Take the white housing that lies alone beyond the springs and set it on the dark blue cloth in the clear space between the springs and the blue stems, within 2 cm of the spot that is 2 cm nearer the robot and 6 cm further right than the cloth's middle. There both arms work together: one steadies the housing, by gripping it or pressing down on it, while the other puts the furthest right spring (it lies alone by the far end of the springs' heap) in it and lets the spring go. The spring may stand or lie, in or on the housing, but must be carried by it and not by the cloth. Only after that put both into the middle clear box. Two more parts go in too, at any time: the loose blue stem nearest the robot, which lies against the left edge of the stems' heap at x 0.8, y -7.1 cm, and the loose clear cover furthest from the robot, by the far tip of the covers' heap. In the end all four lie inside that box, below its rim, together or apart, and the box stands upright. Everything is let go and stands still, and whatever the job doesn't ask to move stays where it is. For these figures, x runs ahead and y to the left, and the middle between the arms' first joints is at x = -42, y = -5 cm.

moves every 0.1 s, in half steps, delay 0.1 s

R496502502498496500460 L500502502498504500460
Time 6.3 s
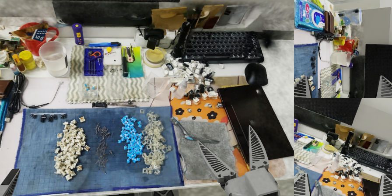C559 R567641309489535593592469523118e549605149 L441639294492535593496406534119e472604131

R492504503496490500460 L502502504496506502460
R483506506492478499460e577558515 L505502513494514503460e407520499
R475506511490470497460e603582532 L506502517492522503460e376526506
R458508515487456492460 L507506523489530507460
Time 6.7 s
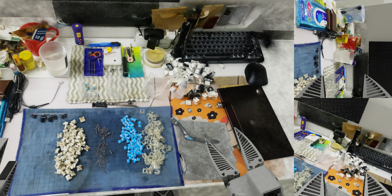C559 R566643309480540590589470533056e557613152 L441641294497539592498408539056e462606132

R452508518485448492478 L509508527487534509466
R446508528485440490495 L510508533486542512483
R442512531484434486500 L510508537484546516494
R439514535484426478500 L507512541484552520500e302466604
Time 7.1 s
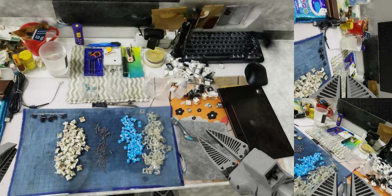C559 R555647311451552570568472568022e584631174 L442644298517549586513413547008e433611141

R437514537487420474500e689478722 L507512545483556522500e304428622
R435518539490414469500e668432733 L505520545483560528500
R437526539492408463500e626398748 L503520547486562531500
R444518550501406460500 L500518548490562533500e390364666
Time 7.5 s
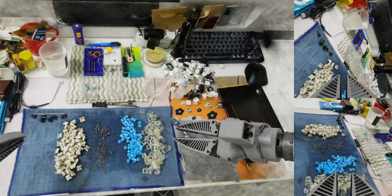C559 R538654313431567526513477596022e614629215 L444648306539562568543422547009e400599165

R446508562509406459500 L498516550492564535500e419342678
R436506567517396458500e482320768 L503522547493568539500
R427510576524380452500e426288785 L492510553501568540500
R420518581534360448500e369262791 L485502559509566541500e498488657
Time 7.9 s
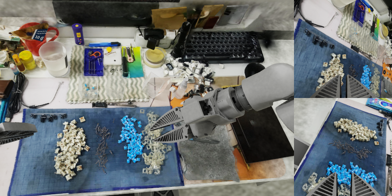C559 R523660315438578493464479591022e619614251 L447655312550575543573437526009e386576197

R417524591545342441500e301248789 L487490575517574542500e507564664
R422530600562326439500e252258761 L497488592525588545500e513546679
R432534613578314435500e204276719 L514492600528604550500e519492694
R445534626594310441500e189304665 L520490603534612550500e524458686
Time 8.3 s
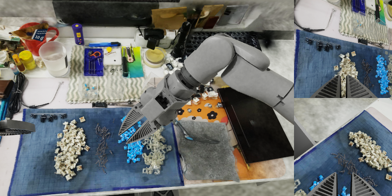C559 R502666314451582471424476561022e602602276 L445661317549581534585447504009e386576213

R448528633601314449500e186344604 L511490598536614553500e529436667
R444520620595324465500e219386547 L500492589538612553500e528430640
R431516589581338477500e262428506 L492496582538610551500e526432618
R429514552562358487500e325458485 L491496573541608545500e525440594
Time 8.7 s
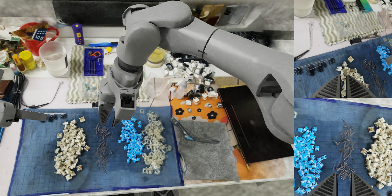C559 R490674329483598487404480479022e569585293 L448664327548583528586462465009e388575229

R431520520545376493500e391476483 L492496568543606541500e521454575
R439522509534394500500e445482491 L494496552540600535500e518468556
R439522505530402506500e482480500 L500500536535590526500e515482542
R445518504523414509500e505478507 L501502524526568517500e511494527
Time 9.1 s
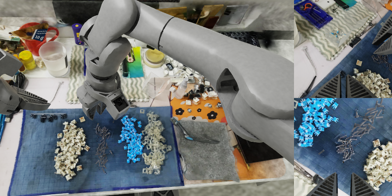C559 R480677336486599505431494428022e552580292 L448666337546585525565486425009e390570238

R451516502519424510500 L506498521519542506500
R460508501513446510500 L504498517512520501500
R474502499505470507500 L501502508506510501500
R488498503502490502500 L500502504
